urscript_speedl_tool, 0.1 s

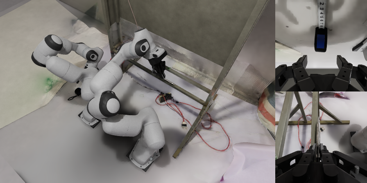R 163 990 830, 46 81 -36, -63 1 -77, 8. L -470 1290 991, -51 57 -64, 78 -1 -63, 64. Camera 1383, 0 82 58, 100 0 0

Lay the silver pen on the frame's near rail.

speedl(in_tool([0.000, 0.000, 0.000, -0.02, 0.02, -0.02]), a=5) # right
rq_move(254) # right
speedl(in_tool([0.000, 0.000, 0.000, 0.00, 0.00, 0.00]), a=5) # left
rq_move(63) # left
